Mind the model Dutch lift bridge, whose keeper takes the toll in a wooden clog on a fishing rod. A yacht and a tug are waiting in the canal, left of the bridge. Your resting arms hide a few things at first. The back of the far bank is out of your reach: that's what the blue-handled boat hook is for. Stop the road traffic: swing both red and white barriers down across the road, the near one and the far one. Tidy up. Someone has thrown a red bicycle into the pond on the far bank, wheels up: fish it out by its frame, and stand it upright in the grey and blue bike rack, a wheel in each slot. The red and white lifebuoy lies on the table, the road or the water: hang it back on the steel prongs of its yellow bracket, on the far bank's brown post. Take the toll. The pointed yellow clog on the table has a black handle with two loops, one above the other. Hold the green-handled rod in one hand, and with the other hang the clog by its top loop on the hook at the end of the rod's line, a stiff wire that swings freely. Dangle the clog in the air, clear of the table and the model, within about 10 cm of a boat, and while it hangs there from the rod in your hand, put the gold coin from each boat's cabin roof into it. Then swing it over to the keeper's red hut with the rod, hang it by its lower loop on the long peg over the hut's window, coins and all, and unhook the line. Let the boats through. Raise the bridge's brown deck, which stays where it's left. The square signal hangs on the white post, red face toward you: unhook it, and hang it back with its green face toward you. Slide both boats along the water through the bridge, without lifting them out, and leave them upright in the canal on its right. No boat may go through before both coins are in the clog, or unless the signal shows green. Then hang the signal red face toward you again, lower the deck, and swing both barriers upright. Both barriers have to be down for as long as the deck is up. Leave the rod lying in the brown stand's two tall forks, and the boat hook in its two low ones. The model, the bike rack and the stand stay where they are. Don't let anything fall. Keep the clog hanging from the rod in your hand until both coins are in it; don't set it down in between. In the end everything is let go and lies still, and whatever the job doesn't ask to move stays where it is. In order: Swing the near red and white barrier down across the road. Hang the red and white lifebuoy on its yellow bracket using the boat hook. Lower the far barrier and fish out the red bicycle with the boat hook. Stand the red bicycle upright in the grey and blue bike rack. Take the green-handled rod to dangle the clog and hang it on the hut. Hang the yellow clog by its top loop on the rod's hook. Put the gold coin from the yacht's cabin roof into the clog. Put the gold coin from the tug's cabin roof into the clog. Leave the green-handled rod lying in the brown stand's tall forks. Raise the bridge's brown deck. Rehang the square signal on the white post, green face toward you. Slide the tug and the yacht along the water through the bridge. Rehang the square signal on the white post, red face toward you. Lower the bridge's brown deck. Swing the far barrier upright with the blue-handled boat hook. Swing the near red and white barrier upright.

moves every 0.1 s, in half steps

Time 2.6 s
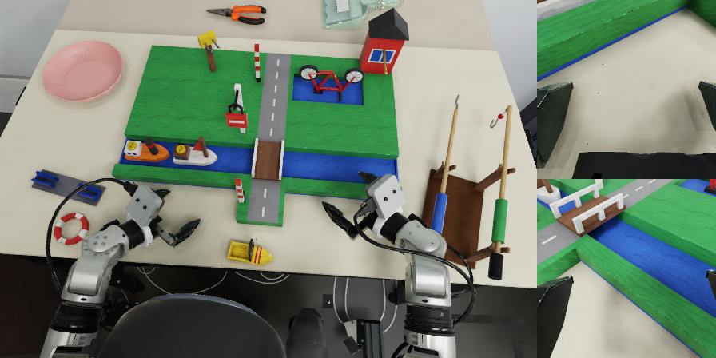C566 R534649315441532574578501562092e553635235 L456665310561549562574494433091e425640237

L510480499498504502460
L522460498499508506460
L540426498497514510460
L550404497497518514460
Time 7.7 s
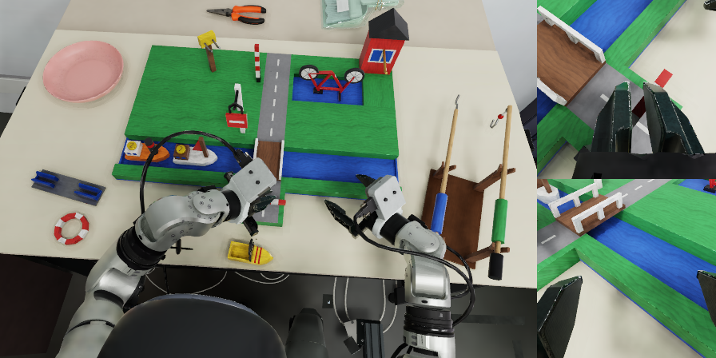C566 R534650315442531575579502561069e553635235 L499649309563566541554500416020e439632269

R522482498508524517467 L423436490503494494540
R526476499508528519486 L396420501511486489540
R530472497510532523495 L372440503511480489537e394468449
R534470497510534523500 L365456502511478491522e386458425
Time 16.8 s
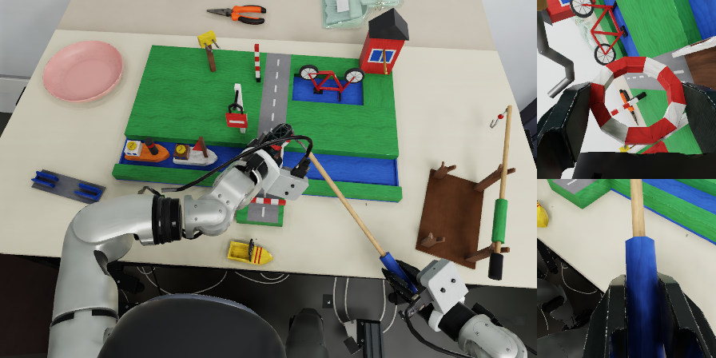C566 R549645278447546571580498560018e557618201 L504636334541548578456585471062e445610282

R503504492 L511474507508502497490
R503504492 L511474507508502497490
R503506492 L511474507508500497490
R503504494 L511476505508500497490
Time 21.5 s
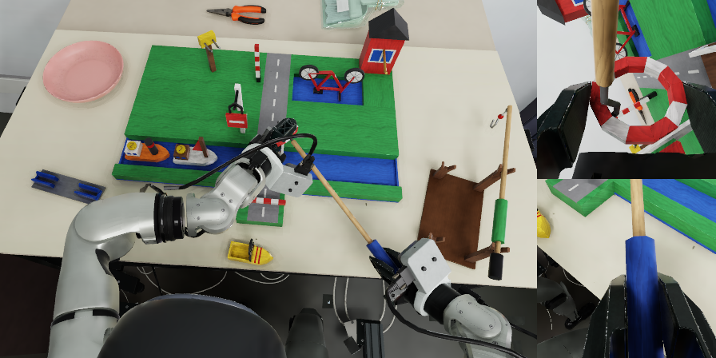C566 R543642283450553568580498560018e561616206 L506633334542544579456586475073e446610283

L500500500500500500521
hold
hold
hold
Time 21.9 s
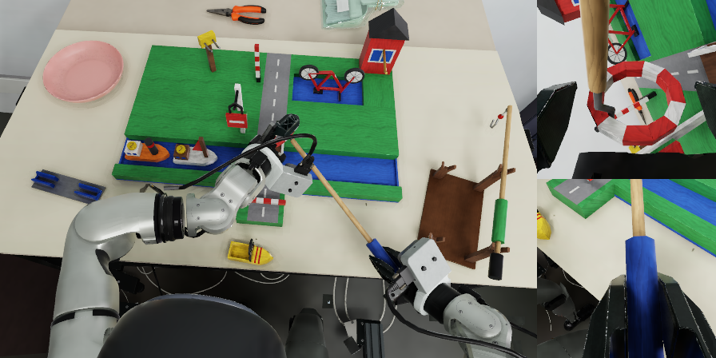C566 R543642283449553568580498560018e561616206 L506633334542544579456586475085e445609283

hold
L488488479
L475476456
L462468440496496484500
L459464434495492470500
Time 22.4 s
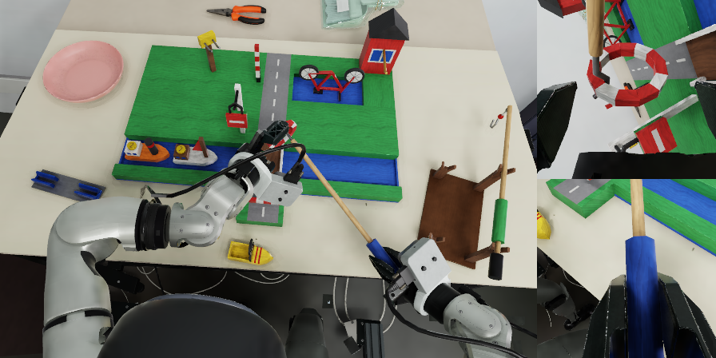C566 R543642283450553568580498560018e561616206 L500630328541545579460587471085e440609281

L456470448489484451500
L458470462490480441500
R501494526 L461476476489476433500
R500490554498500498490 L460474482489476433500
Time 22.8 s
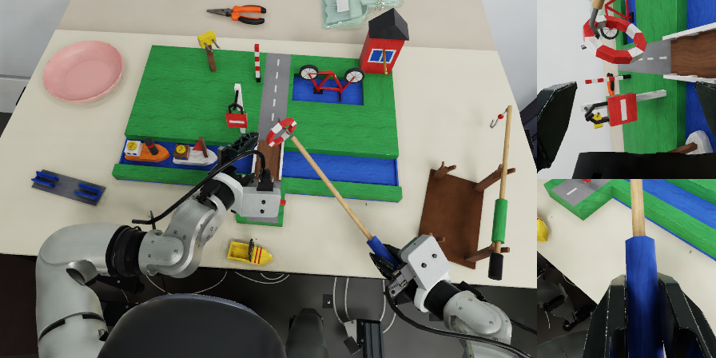C566 R543641286450552569580497561018e562616209 L492630321543539581495591459085e432618275

R496488575 L463476488489478431500
R496494577492502499490 L465478490489480431500
R490498577492504499490 L471482493491484431500
R482502578492504497490 L473482495493486430500
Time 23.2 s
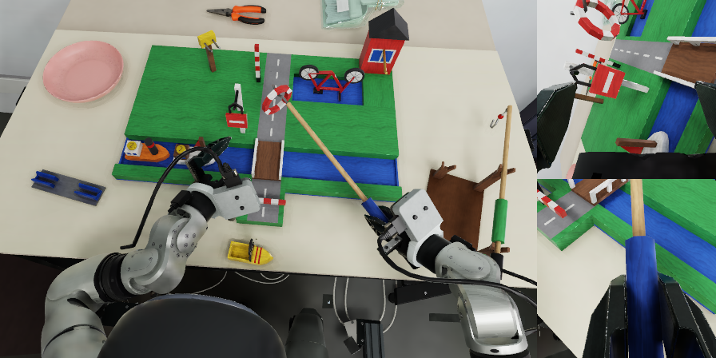C566 R542637301450553569579495561018e566615225 L485630319545530584536580452085e430632264

R465512572492502499490 L476486496493488430500
R455520569490502497490 L478488498495490430500e526566419
R442526562490500499490 L480492500495490430500e534558420
R434526561492500497490 L478498504493490430500
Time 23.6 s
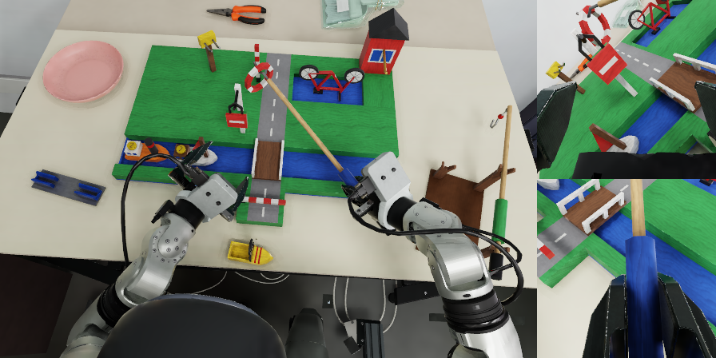C566 R532638314450554567579498561018e564617241 L481631319546517587569554453085e434643250

R434526559494502497490 L478500504493492430500
R436522563495502494490 L484506502493494428500
R444518562497502494490 L486506499493496434500
R450514561497502492490 L490504497494496438500
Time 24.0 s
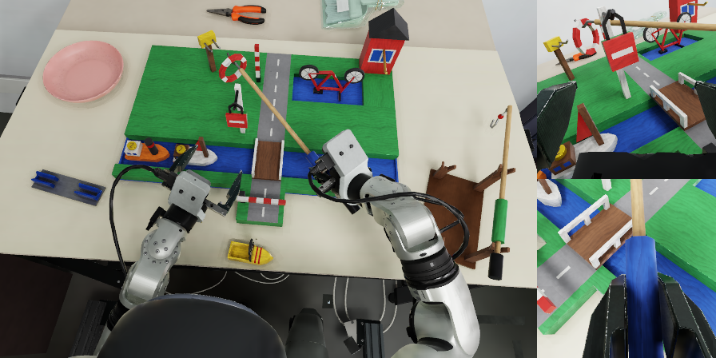C566 R519642324449556565579500561018e556620254 L476634321544504590588520456085e441648241

R457508555499502494490 L493502495495498450500
R461502552 L499500494496500460500
R477498534 L505498493500504478500
R490492521506500495490 L511496491501504488500
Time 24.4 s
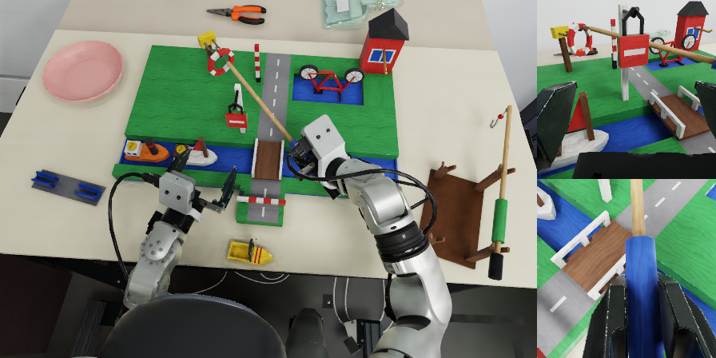C566 R514644331451559564580500561018e550620261 L474635322541498591591502459085e444649238

R499488510506500495490 L515496490502506496500
R497484508506498497490 L517496488502506496500
R497484508506498497490 L517496488502506496500
R495484509506498497490 L517494488502506496500
